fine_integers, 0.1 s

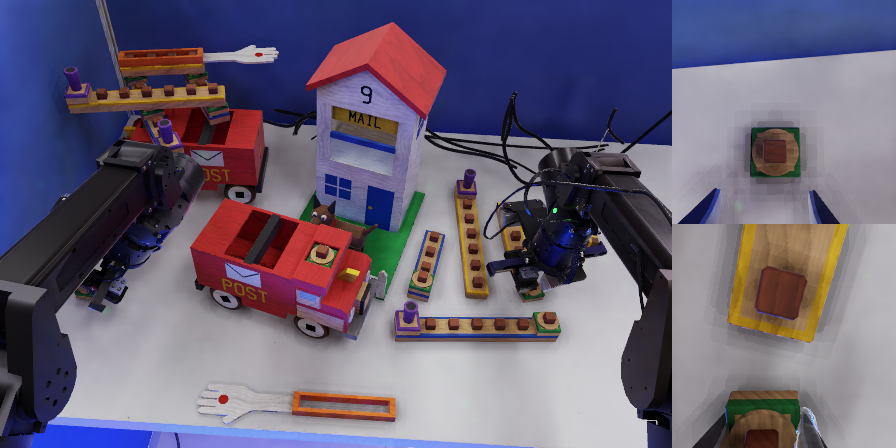R 517 -325 17, 13 2 -99, 18 -98 0, 30. L 513 286 48, 11 59 -80, 99 -17 1, 43. Camera 8 -6 701, 68 -4 -73, -2 -100 3
51684,-32456,1743,-31102,-2900,-2067,3039,51334,28575,4796,-20249,-17048,-6842,4344

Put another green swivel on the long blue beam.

51659,-32454,2404,-31104,-2892,-2054,0,51346,28568,4821,-20214,-17043,-6838,4403
